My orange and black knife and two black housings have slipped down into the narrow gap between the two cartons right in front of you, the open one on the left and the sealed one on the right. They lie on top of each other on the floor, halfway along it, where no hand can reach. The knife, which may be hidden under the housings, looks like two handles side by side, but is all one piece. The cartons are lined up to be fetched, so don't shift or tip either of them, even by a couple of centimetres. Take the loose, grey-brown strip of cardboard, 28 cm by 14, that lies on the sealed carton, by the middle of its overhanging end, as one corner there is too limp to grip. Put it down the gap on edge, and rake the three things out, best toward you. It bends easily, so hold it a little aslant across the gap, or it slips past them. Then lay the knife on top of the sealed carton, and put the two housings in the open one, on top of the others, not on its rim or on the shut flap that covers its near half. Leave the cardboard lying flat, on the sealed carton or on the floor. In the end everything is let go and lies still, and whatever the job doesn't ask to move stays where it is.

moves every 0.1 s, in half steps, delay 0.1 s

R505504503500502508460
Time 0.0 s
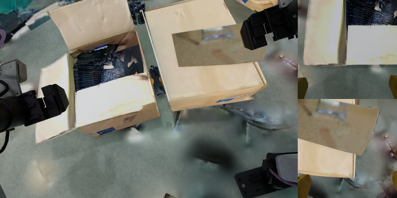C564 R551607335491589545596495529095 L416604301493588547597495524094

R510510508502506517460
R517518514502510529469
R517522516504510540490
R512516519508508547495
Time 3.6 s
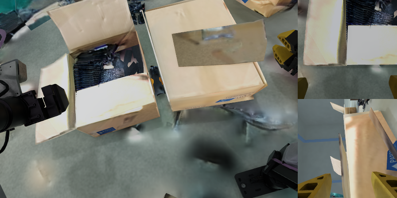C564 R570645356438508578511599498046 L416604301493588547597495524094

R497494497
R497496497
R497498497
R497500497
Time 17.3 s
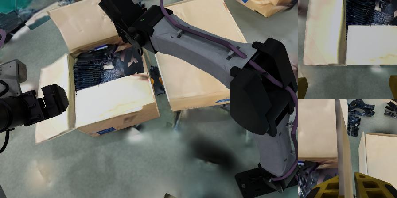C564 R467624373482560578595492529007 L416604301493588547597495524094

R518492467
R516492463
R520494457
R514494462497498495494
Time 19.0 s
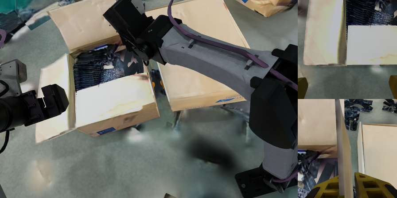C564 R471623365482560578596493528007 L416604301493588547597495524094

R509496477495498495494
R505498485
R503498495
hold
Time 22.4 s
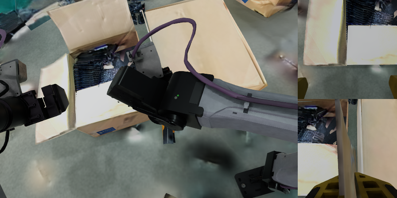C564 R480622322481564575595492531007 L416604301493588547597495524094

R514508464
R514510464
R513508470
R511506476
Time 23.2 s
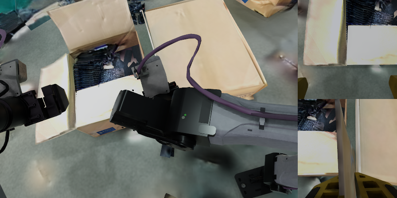C564 R484620313483565574595490530007 L416604301493588547597495524094

R492422508511504505494
R492430510512504503494
R495458511511504498494
R493480513509504498494
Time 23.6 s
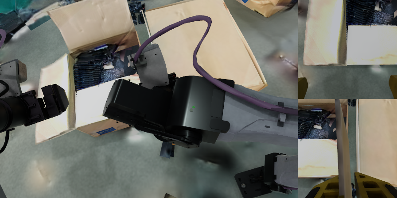C564 R484609313481563576595493530007 L416604301493588547597495524094

R492494510507504497494
R489494512507502497494
R487492512506502499494
R485492511508502502494
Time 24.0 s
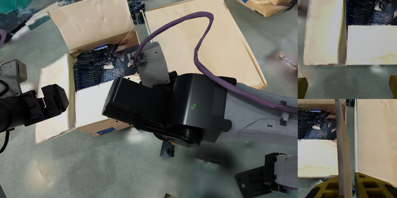C564 R484610313482563576595491530007 L416604301493588547597495524094

R488490510508502502494
R490488508505502503494
R493488505
R493492503
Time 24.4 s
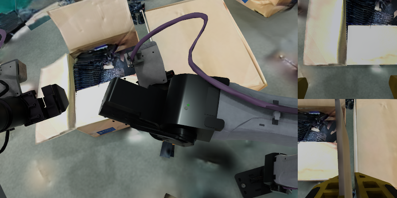C564 R483609314483561577595490529007 L416604301493588547597495524094

hold
hold
hold
hold
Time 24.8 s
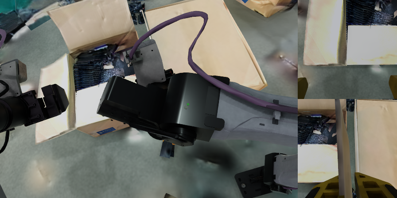C564 R483608314483560578596491528007 L416604301493588547597495524094

hold
R497478512504500501494
R495454523510500502494
R494430538516502503494
R498420547520502504494
R501422549520504502494
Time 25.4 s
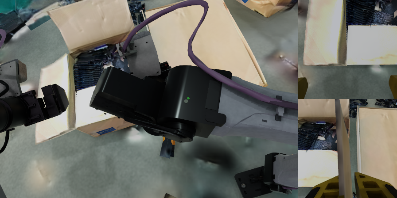C564 R481601317480556580595492529007 L416604301493588547597495524094

R501422551520502502494
R501422551520502504494
R501424549518502504494
R519430553514502511494
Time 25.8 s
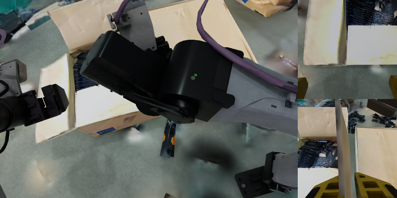C564 R480588324480548586596492527007 L416604301493588547597495524094

R535438557511502517494
R533458544507500516494
R546468533503494525494
R558480525497490532494
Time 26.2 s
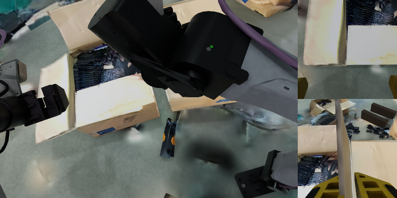C564 R485580333482541589597496522007 L416604301493588547597495524094

R564490524494490536494
R566492527493490539494
R556498523493486541494
R550506523491486541494
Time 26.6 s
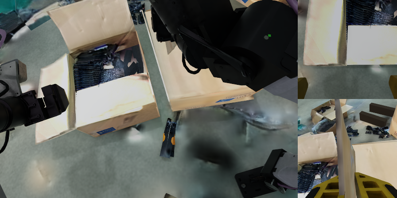C564 R499579339478540589597510520007 L416604301493588547597495524094

R550510523491484543494
R546510523492484547494
R543510518494482546494
R539510517494482548494
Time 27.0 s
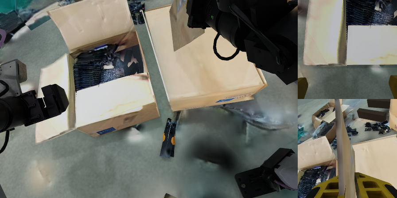C564 R514584346472541587594529516007 L416604301493588547597495524094

R539510517495480550494
R532510513496480546494
R532514513497480549494
R530514513499478551494
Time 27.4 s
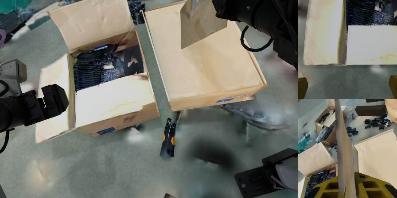C564 R525588350467540585588545513007 L416604301493588547597495524094

R526510510500480545494
R526512510500480547494 L518510494500504500500
R525512510501480549494 L536522485498508500500
R521514509503480544494 L541524482498508500500
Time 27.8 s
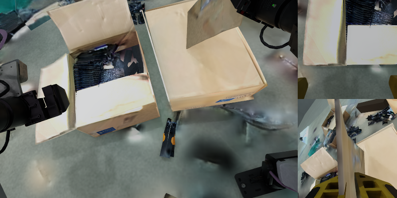C564 R534594355459536584577562511007 L417605301494589546597495522094

R519518508501482541494 L550526476500510502500
R514518509501480541494 L557530476502510502500
R520524511501482541494 L565538473500512502500
R523532509499484541494 L565538473500510502500
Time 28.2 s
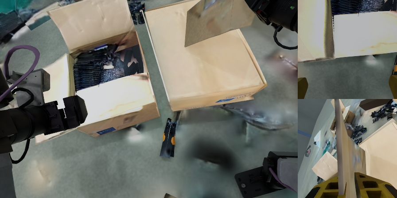C564 R542601358451529582562578509008 L429612296499590544599495512094

R517532506499484541494 L563538475502508502500
R515530505501484541494 L563540475500508502500
R506514499503486531494 L541528482
R504518499504486529494 L538530486502502502500
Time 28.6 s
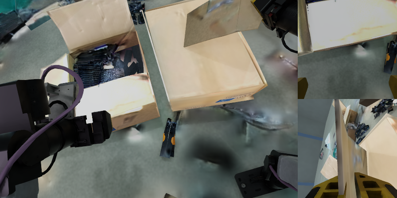C564 R547609361447524581549587506008 L440618292503590543600495503094

R507522497505486532494 L544536487502502502500
R512540501502488535494 L557546482500506502500
R509534496500490529494 L540530486
R503528495502488527494 L536534494502498502500
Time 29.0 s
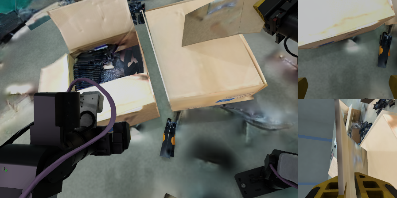C564 R550617363443518580535594504008 L450624289506591541600496495094

R502524492507488526494 L540540495502500502500
R506542493504488529494 L555554492500506502500
R504536491501490523494 L536538496
R501528488504490519494 L534536501504498501500
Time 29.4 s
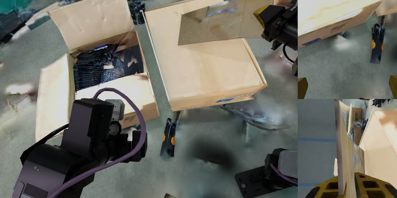C564 R552627365441513580520598499008 L460633286508592537599496487094

R499520487509490516494 L540540505506500501500
R499538487507490516494 L555554500504506501500
R499534485503492513494 L538540502
R498528483507492508494 L538538506502500500500
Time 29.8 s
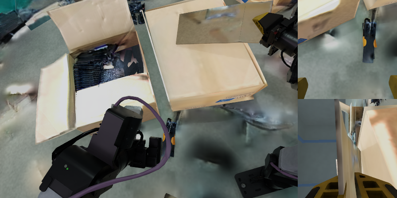C564 R553634366440508579512599499008 L468640285510593536598497481094

R496518483509492504494 L539538509504500501500
R496526483508492502494 L542544505502504502500
R494530480504492501494 L536540504
R494520480504492501494 L521524507504498501500
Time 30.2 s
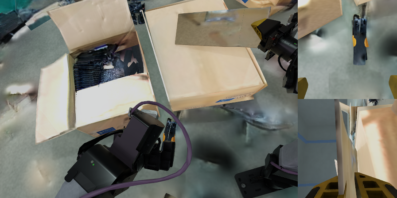C564 R553637366440506580511599501008 L474645285511593535597497478094

R494514480504492501494 L517520506504498501500
R494514480504492501494 L513520505504500501500
R494518480502492500494 L512522503
R494518480502492500494 L510520502
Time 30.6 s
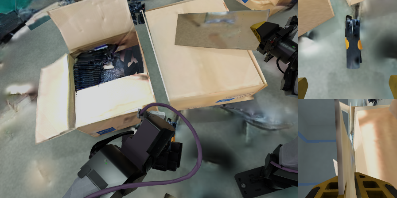C564 R553639366440505580511599503008 L478648285513592536597496476094

R494516480500492502494 L510516502502500502500
R494516480500492502494 L508516502
R494516480500492502494 L506518501
R494516480500492502494 L504518499499500504500
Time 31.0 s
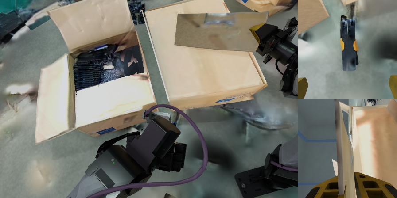C564 R553641366439504579511599503008 L481650285514592536597495474094

R494514480500492502494 L500514500
R495510478500492500494 L498510502
R495506478500492500494 L496508501
R495506478500492500494 L494508499
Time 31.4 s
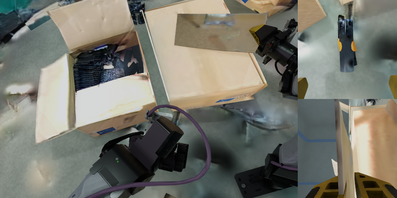C564 R553642366439504579511599503007 L482651286514592535596495474094

R494506480500492500494 L494508499
R494506480500492500494 L494508499
R495504485500494500494 L494506499
R496502489 L494504499
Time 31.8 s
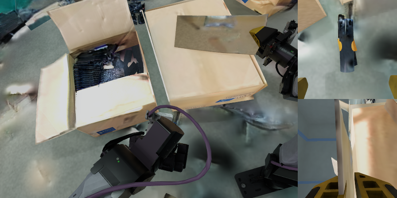C564 R553643364438504578511599503007 L482652285513593535596496474094

R497500493 L496502499
hold
hold
hold
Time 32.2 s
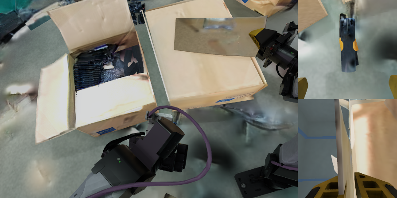C564 R552643363437504577511599504007 L481652285512593536597497474094

hold
hold
R500500502500502500540 L501526506500498500460
R502500502500502500540 L503550513500498500460
R502500502500502500528 L506574520500496500474
